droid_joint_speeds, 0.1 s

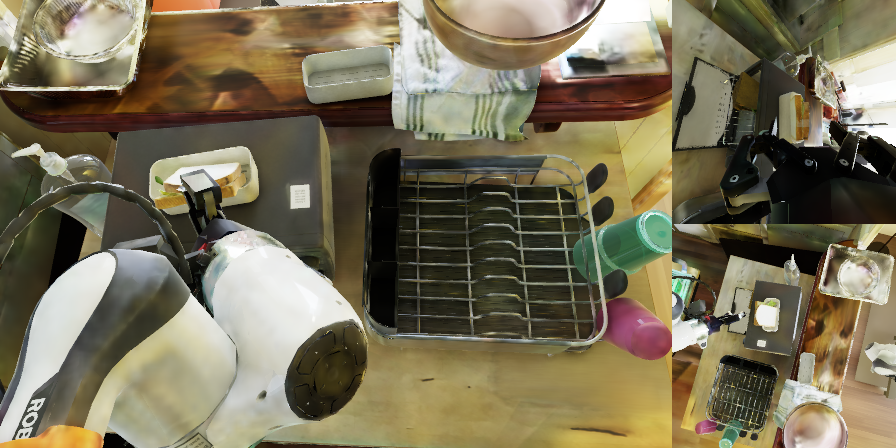R joints 18 -25 -21 -142 59 143 20, 542 54 338, 56 60 -57, 65 11 75, 84. Camera 305 -191 871, 40 12 -91, 7 -99 -10

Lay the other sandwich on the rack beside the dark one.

[-0.02, 0.01, 0.03, -0.01, 0.05, 0.03, -0.02, 0.01]
